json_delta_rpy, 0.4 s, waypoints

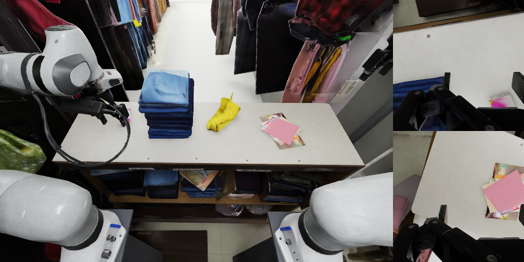R 429 -588 338, 0 0 -100, -34 94 0, 87. L 342 331 190, -2 -1 -100, 17 99 -1, 76. Camera -106 2 705, 63 2 -78, 1 -100 -1

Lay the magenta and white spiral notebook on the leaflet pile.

{"right": {"position": {"x": 0.1, "y": 0.1, "z": 0.0}}, "left": {"position": {"x": 71.8, "y": 58.1, "z": -42.6}, "rotation": {"roll": -5.5, "pitch": -9.6, "yaw": 13.5}, "grip": 0.92}}
